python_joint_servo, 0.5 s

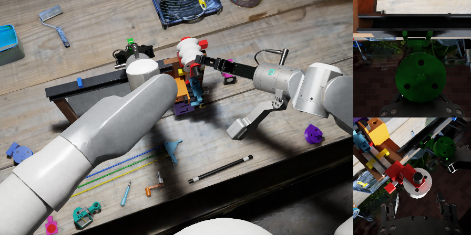R joints 97 72 -69 -117 -11 -15 55, 477 -167 426, 72 47 -51, 3 71 70, 66. L joints -130 6 117 -77 14 -15 -58, 597 -10 388, 77 -3 -63, 3 100 0, 14. Camera 119 34 1067, 37 -12 -92, -31 -95 0
right.servo_j([1.697, 1.253, -1.201, -2.044, -0.186, -0.259, 0.967])
right.gripper.move(0.066)
left.servo_j([-2.262, 0.103, 2.042, -1.349, 0.238, -0.267, -1.013])
left.gripper.move(0.014)

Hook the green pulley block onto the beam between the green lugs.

right.gripper.move(0.067)
left.servo_j([-2.273, 0.119, 2.065, -1.448, 0.310, -0.131, -1.003])
left.gripper.move(0.000)
